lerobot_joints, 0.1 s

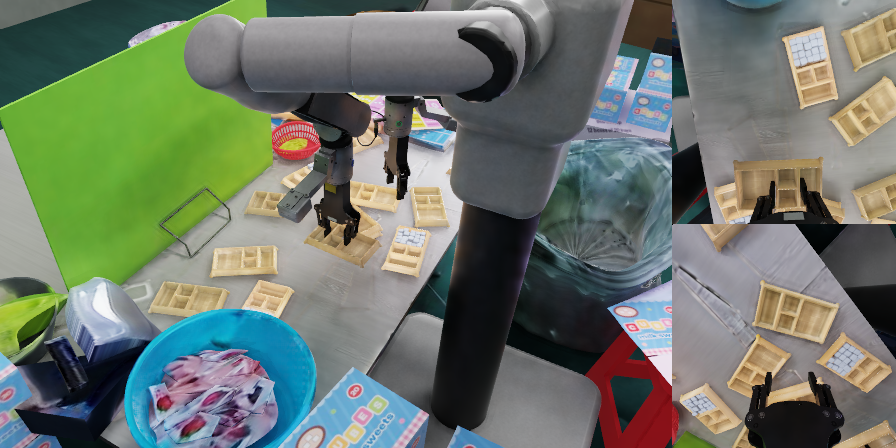R joints 80 40 -128 -112 -64 -40 40, 251 -147 74, 1 1 -100, -71 70 0, 54. L joints -85 19 129 -102 110 -53 2, 274 68 84, 0 0 -100, 100 -5 0, 35. Camera -169 837 849, 39 -67 -64, -87 -50 -1
{"right_j1.pos": 80.0, "right_j2.pos": 40.1, "right_j3.pos": -128.0, "right_j4.pos": -111.9, "right_j5.pos": -64.3, "right_j6.pos": -39.8, "right_j7.pos": 40.4, "right_grip.pos": 77, "left_j1.pos": -84.9, "left_j2.pos": 18.5, "left_j3.pos": 128.6, "left_j4.pos": -102.5, "left_j5.pos": 109.9, "left_j6.pos": -52.9, "left_j7.pos": 2.5, "left_grip.pos": 49}

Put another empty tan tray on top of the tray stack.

{"right_j1.pos": 79.1, "right_j2.pos": 44.2, "right_j3.pos": -129.5, "right_j4.pos": -114.8, "right_j5.pos": -64.1, "right_j6.pos": -36.9, "right_j7.pos": 42.5, "right_grip.pos": 77, "left_j1.pos": -86.0, "left_j2.pos": 10.8, "left_j3.pos": 129.2, "left_j4.pos": -96.4, "left_j5.pos": 113.4, "left_j6.pos": -50.9, "left_j7.pos": 9.8, "left_grip.pos": 32}
